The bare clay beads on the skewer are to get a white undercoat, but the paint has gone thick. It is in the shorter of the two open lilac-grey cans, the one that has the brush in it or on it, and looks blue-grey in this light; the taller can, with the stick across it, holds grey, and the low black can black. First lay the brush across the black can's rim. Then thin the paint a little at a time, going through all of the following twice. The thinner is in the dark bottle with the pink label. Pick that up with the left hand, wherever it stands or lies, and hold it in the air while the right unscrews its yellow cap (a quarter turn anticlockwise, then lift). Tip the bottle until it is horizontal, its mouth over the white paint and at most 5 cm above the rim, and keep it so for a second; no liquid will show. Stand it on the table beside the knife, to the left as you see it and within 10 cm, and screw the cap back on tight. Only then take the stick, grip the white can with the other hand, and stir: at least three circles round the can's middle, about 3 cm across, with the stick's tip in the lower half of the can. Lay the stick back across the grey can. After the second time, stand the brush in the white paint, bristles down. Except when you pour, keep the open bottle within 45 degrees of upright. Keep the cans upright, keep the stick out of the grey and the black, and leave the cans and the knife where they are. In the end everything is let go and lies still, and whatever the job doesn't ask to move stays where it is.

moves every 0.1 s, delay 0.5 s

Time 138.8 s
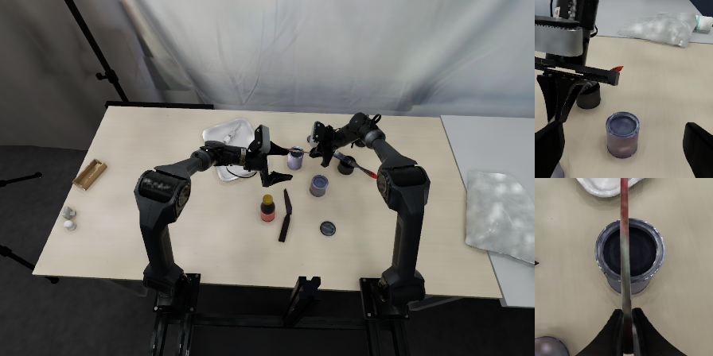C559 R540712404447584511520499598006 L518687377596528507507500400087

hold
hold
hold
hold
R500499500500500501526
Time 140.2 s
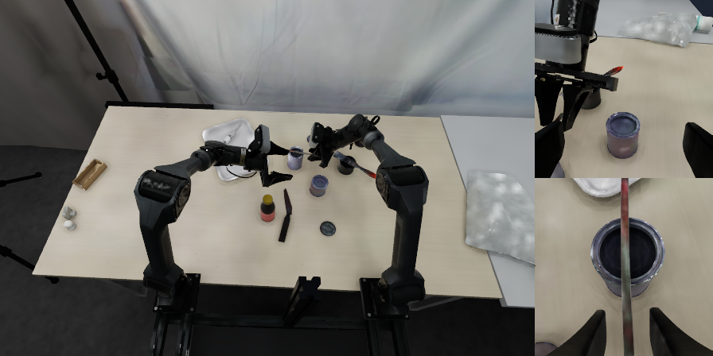C559 R540714404446583512521500598030 L518687377596528507507500400087

R522465495501503497500
R532476494502507494500
R539491492501511491500
R531500493500509492500
R533502496499510492509
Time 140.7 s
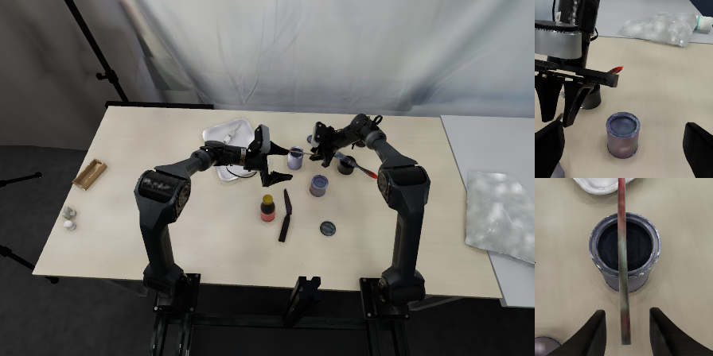C559 R542711404445583512522501598030 L518687377596528507507500400087

R537501496499511492509
R541500495498512491505
R544502495498513490500
R545503494499513490500
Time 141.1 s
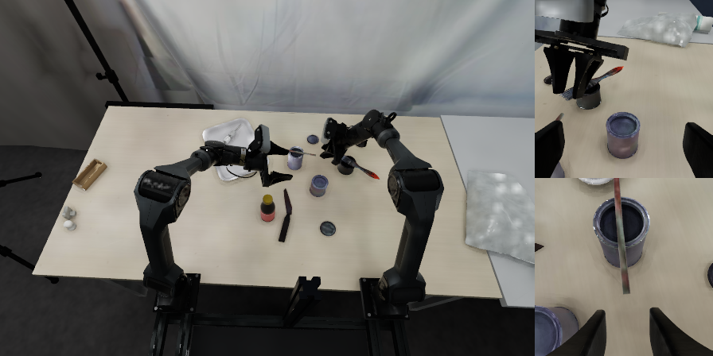C559 R552707401452586515530500595030 L518687377596528507507500400087

R537501496500511492500
R535501496500510492500
R532500497500509492500
R528500497500508493500
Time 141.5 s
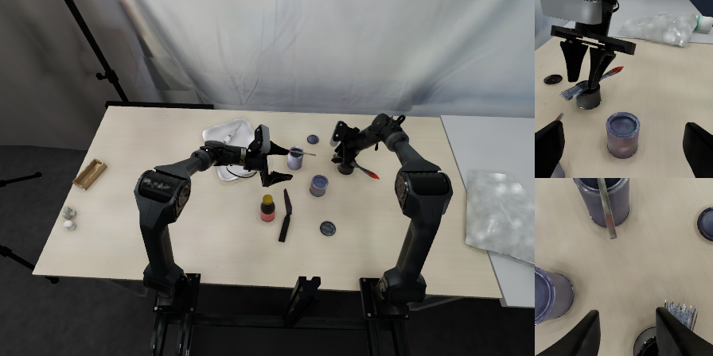C559 R564709399461591517541500591038 L518687377596528507507500400087

R525499497500507494500
R522498498500506495500
R519498498501506495500
R517498499501505496500
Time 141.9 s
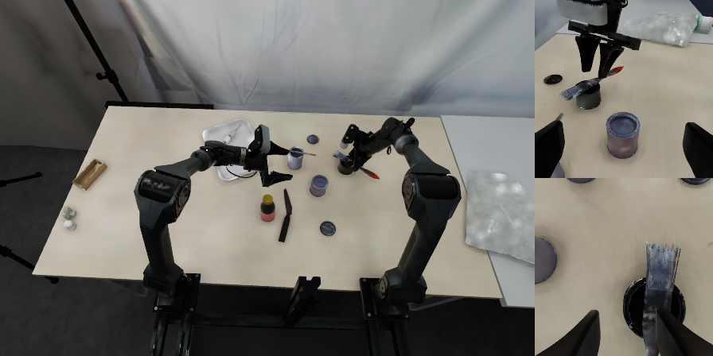C559 R575711396471594518551499586038 L518687377596528507507500400087

R512497500501503496500
R510496500501503497500
R510497500501503497500
R511497500501503497500
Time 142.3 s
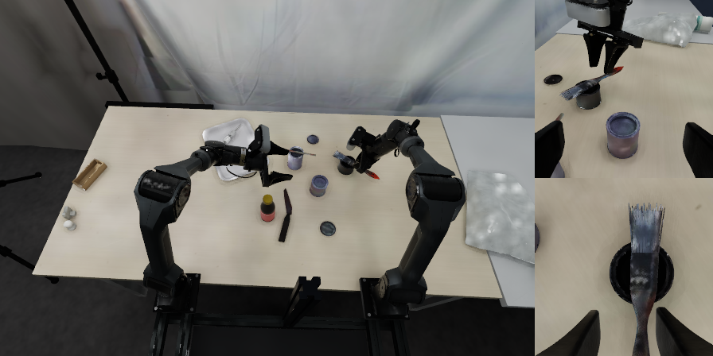C559 R581712395476595518556498583038 L518687377596528507507500400087

R512497500501503497500
R511496500502503497500
R508496500502502497500
R505495501502501498500
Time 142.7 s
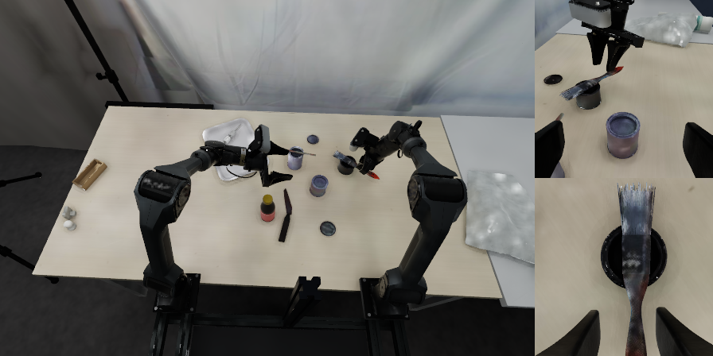C559 R584713394479596518559498581038 L518687377596528507507500400087

R503495502
R503495502
R503495502
R503495502
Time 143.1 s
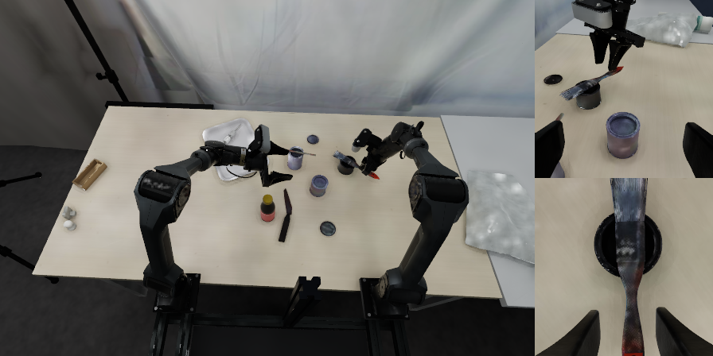C559 R586713393481596518560497580038 L518687377596528507507500400087

R502497502
R501498501
hold
hold
hold
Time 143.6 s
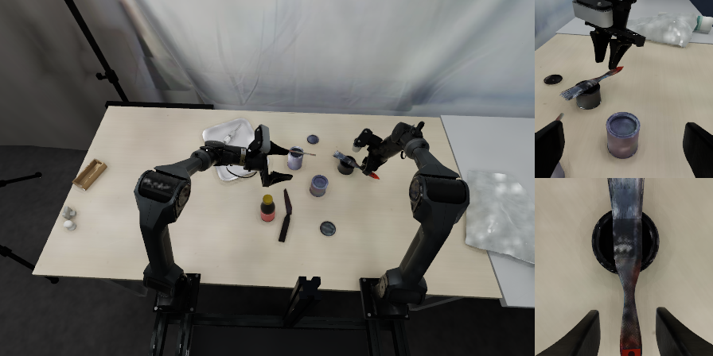C559 R587712393482596519560496580038 L518687377596528507507500400087

hold
R498509503
R496519505
R494527506
R492534504
R491532502
R491527502
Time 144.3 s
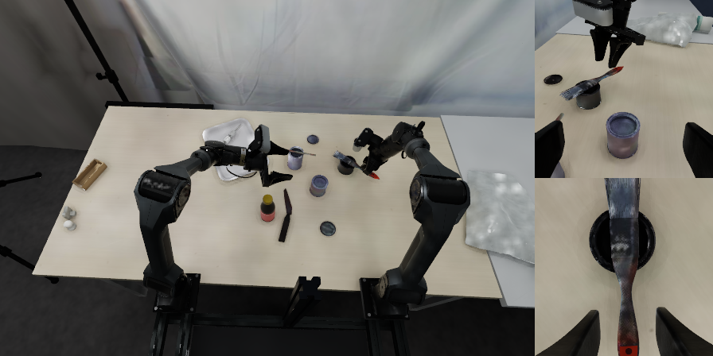C559 R587712394482596520561495579038 L518687377596528507507500400087

R492518500
R493512499
R495509497
R495508497
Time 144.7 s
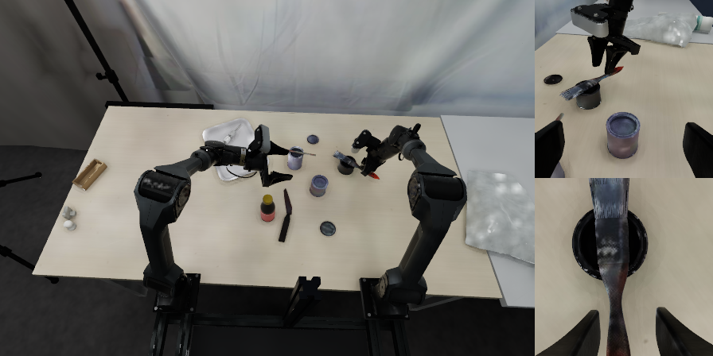C559 R588719396484596521562493578038 L518687377596528507507500400087

R495508497
R495508497
R496507497498500500462
R497505498499500500462
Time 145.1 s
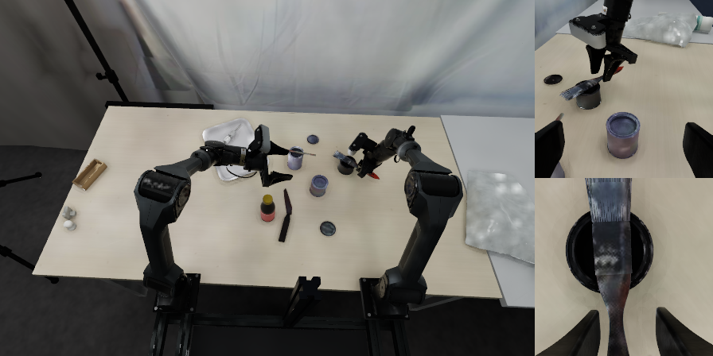C559 R587721397484596522562493578038 L518687377596528507507500400087

R498502499499500500477
R500501500500500500495
R500501500500501500495
R500501500500501500495
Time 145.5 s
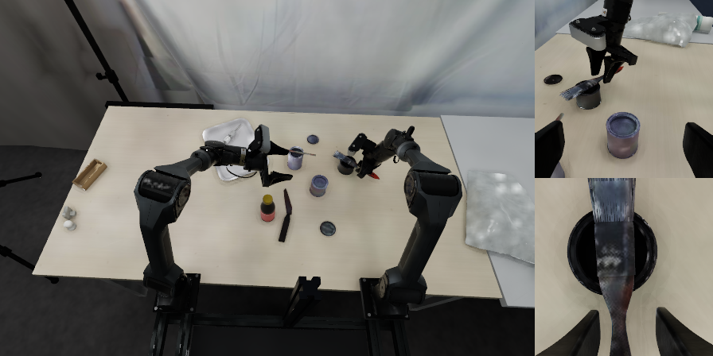C559 R586723396483596520561494579024 L518687377596528507507500400087

R500489499
R500477499500499499495
R500468496501494494495
R501461496502490489495
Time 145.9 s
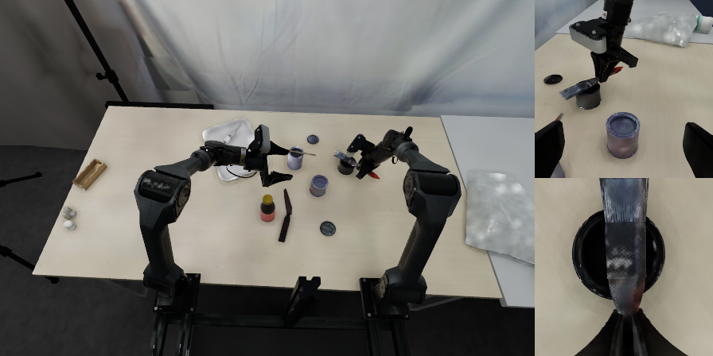C559 R585723396483596520561494579006 L518687377596528507507500400087

R502463496504486485495
R501467496504484483495
R499471497504483482495
R498473499504483482495
R496473500504482482495
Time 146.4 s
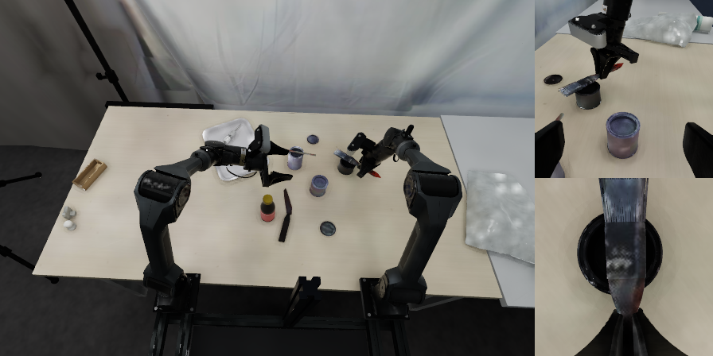C559 R585718396486597520558492581006 L518687377596528507507500400087

R495472501504482482495
R494472502505482482495
R493472502505482482495
R493472503505483481495
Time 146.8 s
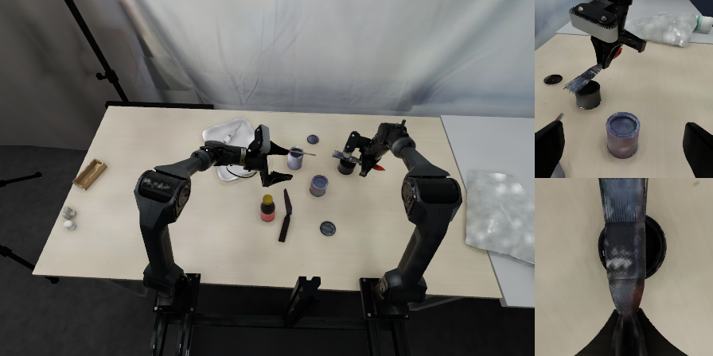C559 R584711394500598520539482590007 L518687377596528507507500400087

R494473503504483481495
R494473503504483481495
R495472502504483481495
R494472502504483481495
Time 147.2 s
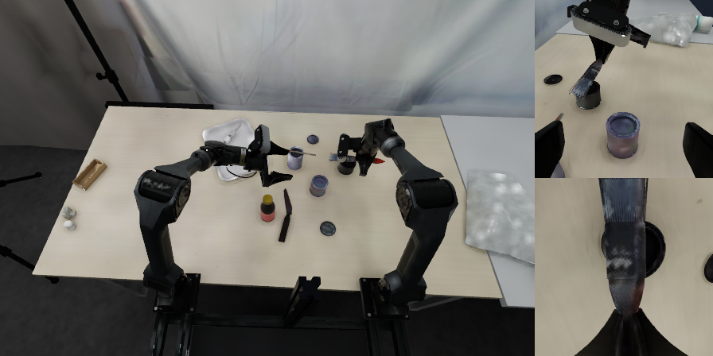C559 R581706394513596524517474595007 L518687377596528507507500400087

R494471502505483481495
R493472501504483481495
R493474499504483481495
R492477497503483481495
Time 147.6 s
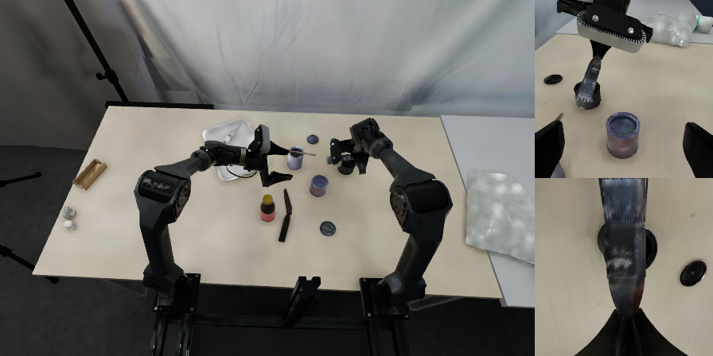C559 R577701395526592530492471595007 L518687377596528507507500400087

R490478495502483481495
R487480494502483481495
R485482493502483481495
R483485492502483481495
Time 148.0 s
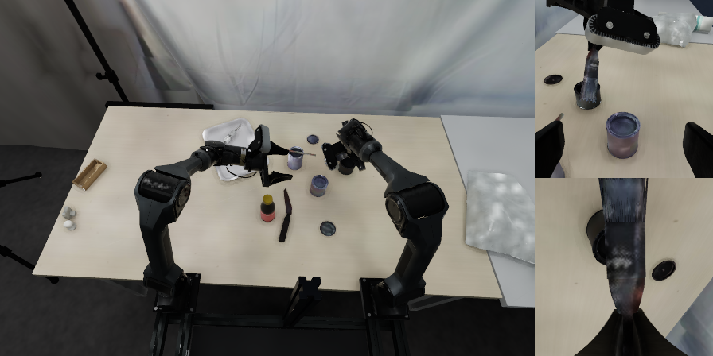C559 R573695396536585540468471590007 L518687377596528507507500400087

R482487491502484482495
R489488493502489487495
R491490494502491489495
R492490494502492490495
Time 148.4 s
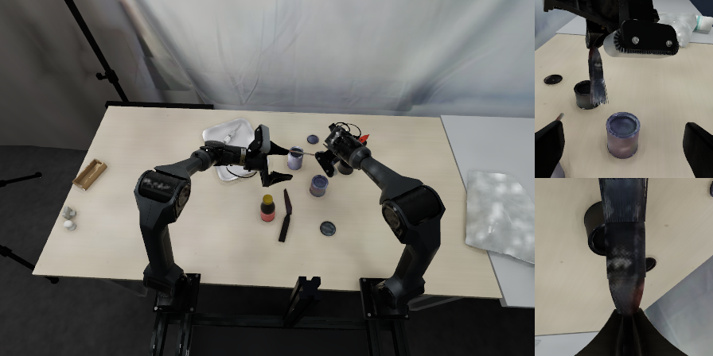C559 R567692395542577548445479581007 L518687377596528507507500400087

R492491494502492490495
R493490495502493491495
R498490497502496494495
R499490497502497494495
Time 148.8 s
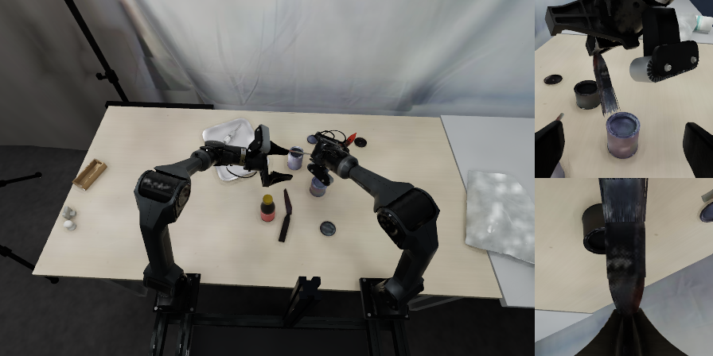C559 R560691393545571555431488571007 L518687377596528507507500400087

R499491497502497494495
R498491496502496494495
R497492496501496494495
R498492497501497494495
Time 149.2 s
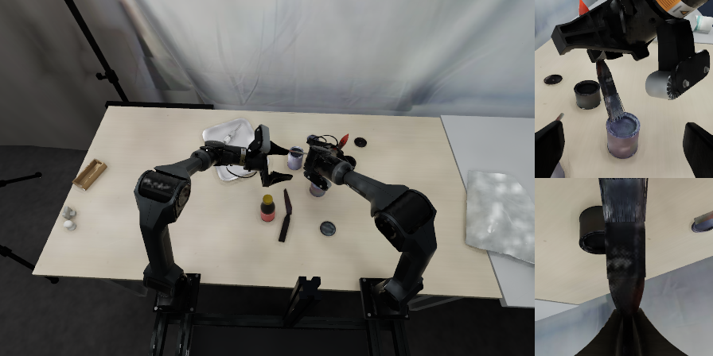C559 R556691391545567559424493565007 L518687377596528507507500400087

R500491498502498495495
R503491499502499496495
R505492500502500497495
R506492500
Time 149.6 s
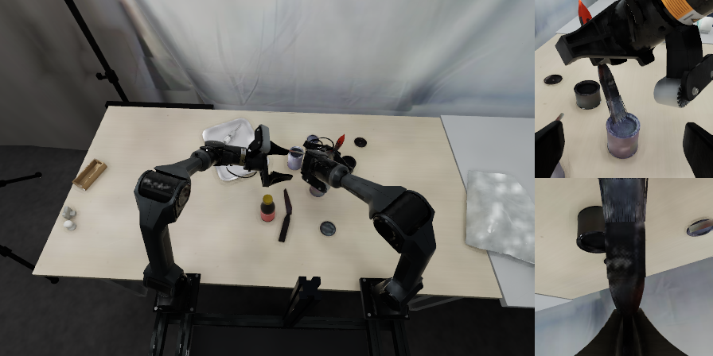C559 R554692390545565561421497561007 L518687377596528507507500400087

R505492500
R505492501
R504492501
R503493500
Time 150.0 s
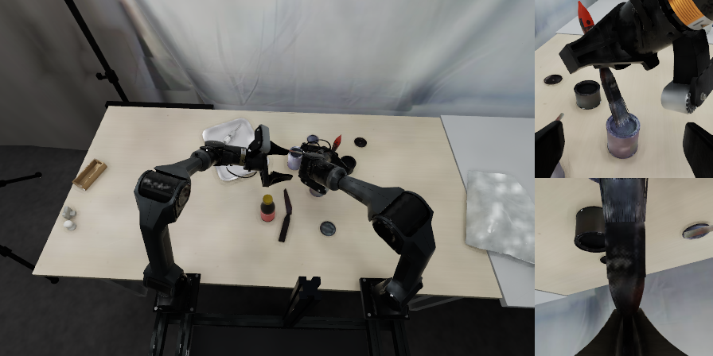C559 R553691389545564562419498559007 L518687377596528507507500400087

R502495500
R501498500
hold
hold
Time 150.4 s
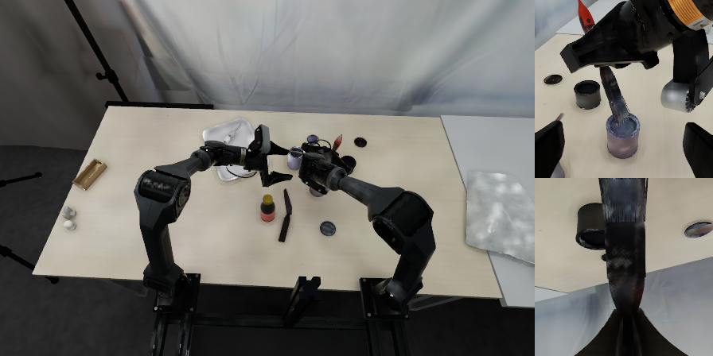C559 R554691389546563563419499559007 L518687377596528507507500400087

hold
R500507499
R500513498501501500495
R498523497
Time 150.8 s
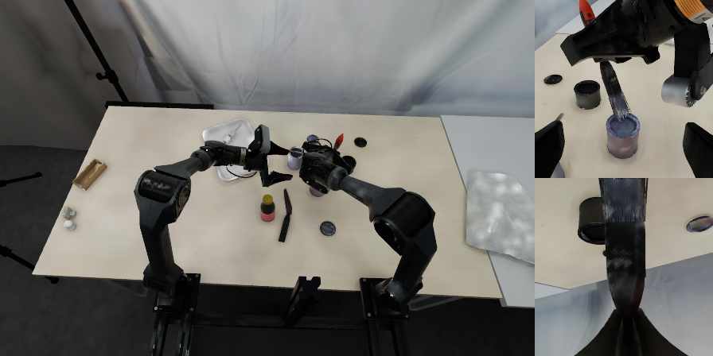C559 R554690389546562563420499560007 L518687377596528507507500400087

R495529498
R494527499
R494526499
R494523499
R494523499
R494521499
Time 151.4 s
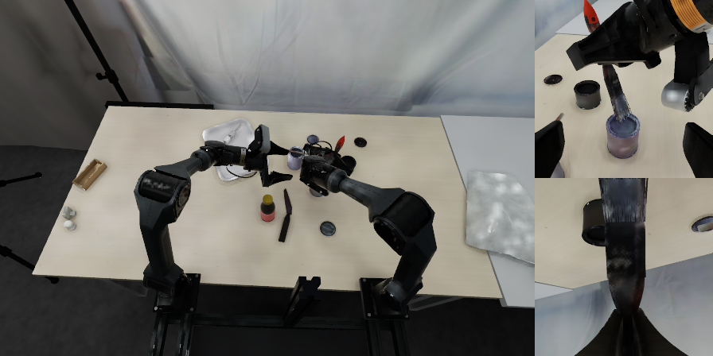C559 R555693388548561563421499561007 L518687377596528507507500400087

R495516499
R496515499
R496515499
R496517499
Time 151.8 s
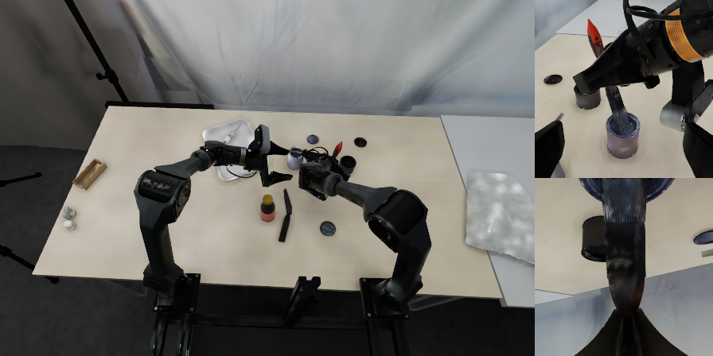C559 R555699388548561563421498561007 L518687377596528507507500400087

R495518499
R496516499
R496513499
R496510499
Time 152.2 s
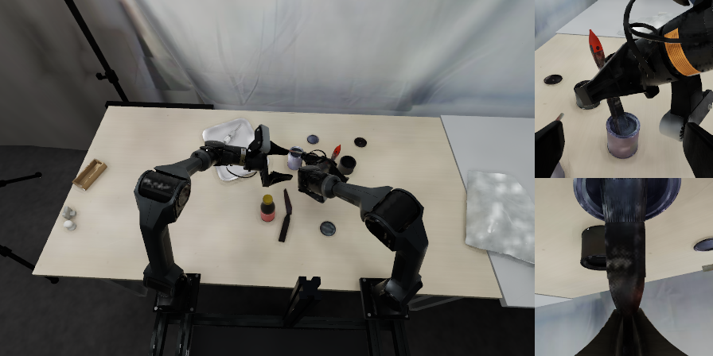C559 R554702388548561563421498561007 L518687377596528507507500400087

R497509499
R497509499
R497508499
R497507499
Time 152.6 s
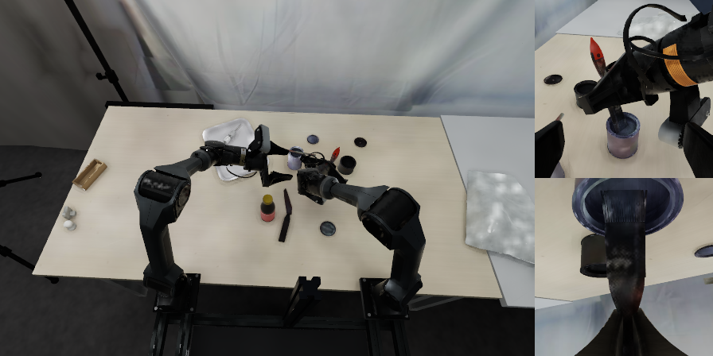C559 R554704388548561563421498561007 L518687377596528507507500400087

R498504499
R499502499
hold
hold
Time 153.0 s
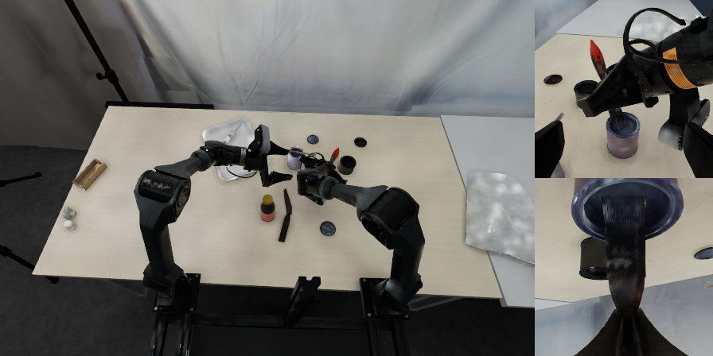C559 R554705387547561563421498561007 L518687377596528507507500400087

hold
R500500500500500500540
R500500500500500500540
R500500500500500500535
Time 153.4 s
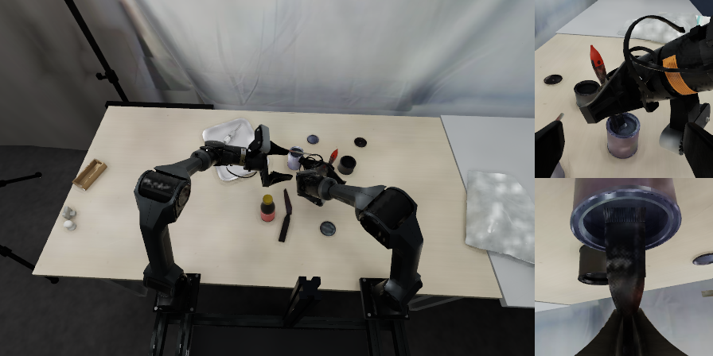C559 R553706387547562563420499560007 L518687377596528507507500400087

R500500500500500500514
hold
hold
hold
hold
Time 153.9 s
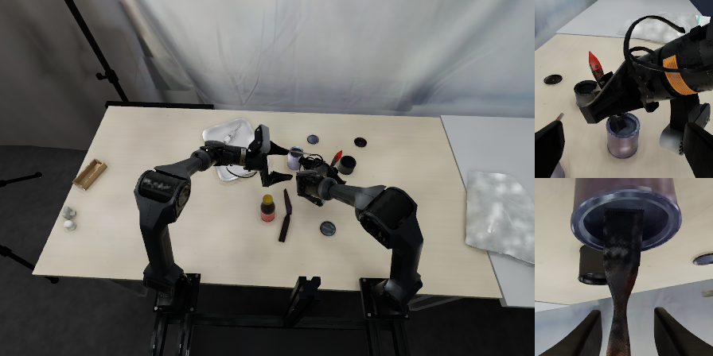C559 R553706387547562563420499560047 L518687377596528507507500400087

R497493496
R494487491
R492479486
R491471483
R491469483
R492470485
R494474487
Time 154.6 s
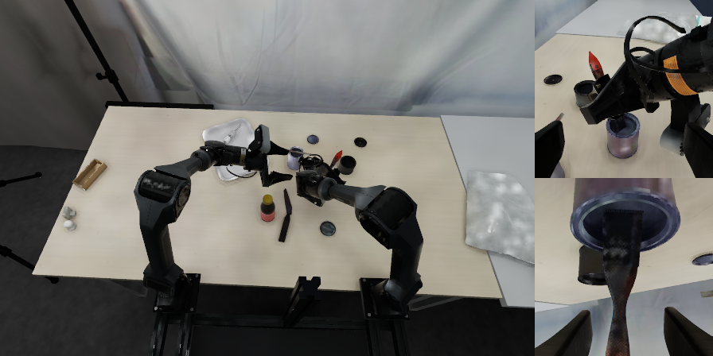C559 R552706387547562563420499560050 L518687377596528507507500400087

R495477488
R497483492
R499488496
R501491498
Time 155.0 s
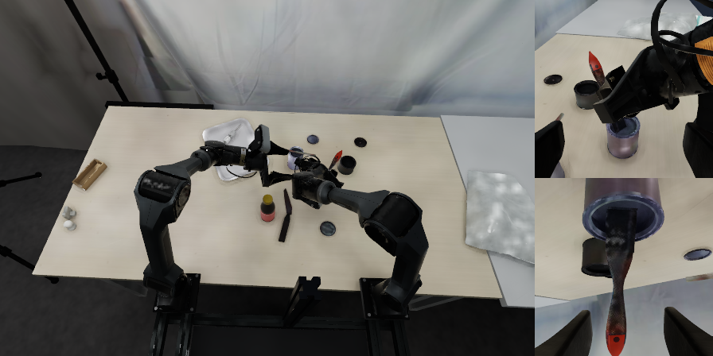C559 R548699381546562564419499559050 L518687377596528507507500400087

R501492499
R501492499
R501492499
R501493499
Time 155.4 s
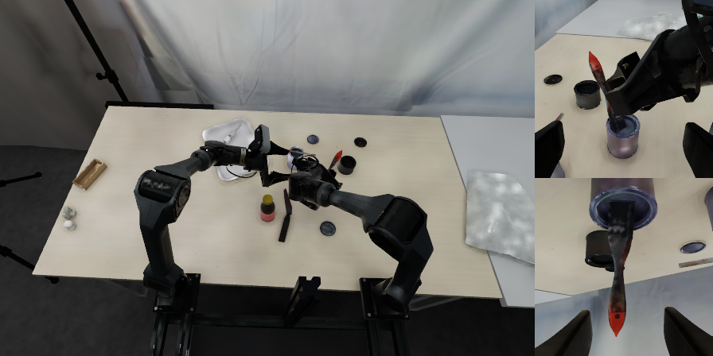C559 R546695379547562564420500559050 L518687377596528507507500400087

R500496500
hold
hold
hold
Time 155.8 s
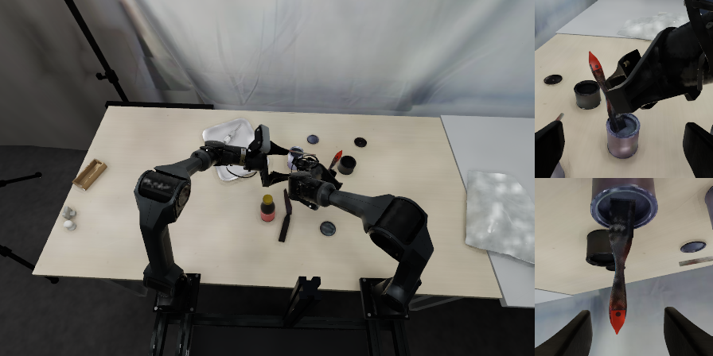C559 R547694379547562563420499560050 L518687377596528507507500400087

hold
hold
hold
hold
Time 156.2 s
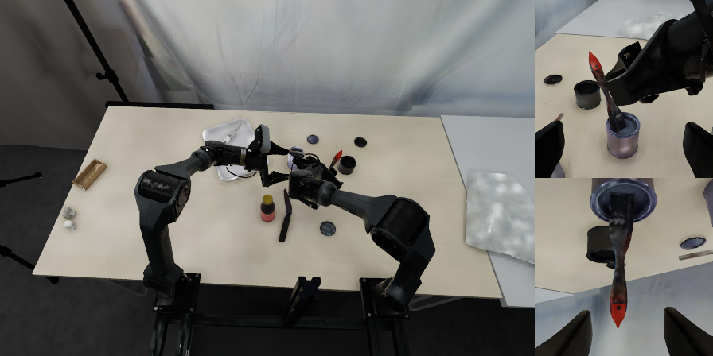C559 R547693379547561563420499560050 L518687377596528507507500400087

hold
hold
hold
hold
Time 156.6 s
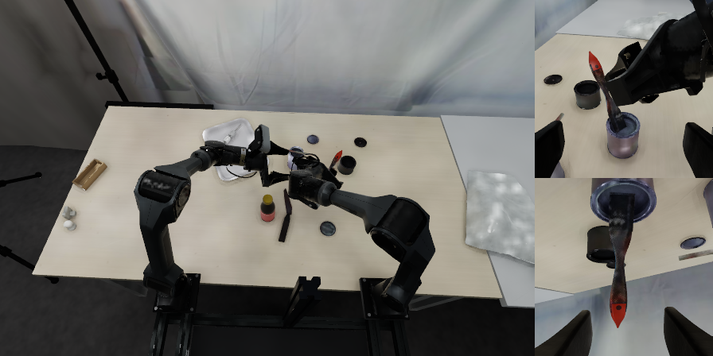C559 R547693379547562563420499560050 L518687377596528507507500400087

hold
hold
hold
hold
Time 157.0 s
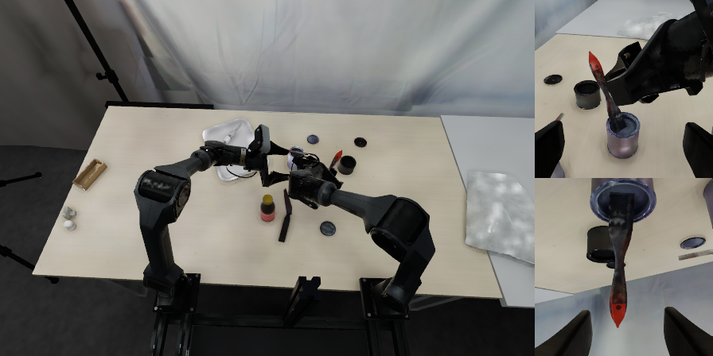C559 R547693379547562563420499560050 L518687377596528507507500400087

done
